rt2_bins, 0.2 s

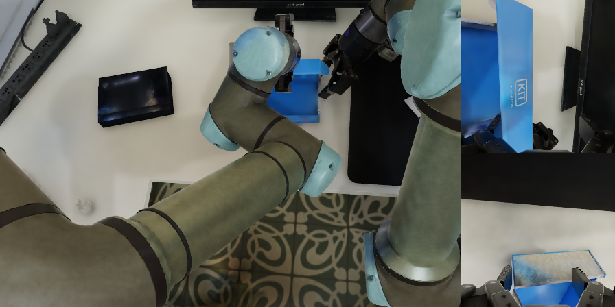R 510 -214 38, -3 59 -80, -95 24 21, 72. L 525 -145 174, 52 -30 -80, 74 -30 60, 88. Camera 12 12 902, 42 3 -91, -27 -95 -16

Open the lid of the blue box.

0 128 128 128 128 128 128 44 135 125 131 131 135 128 0
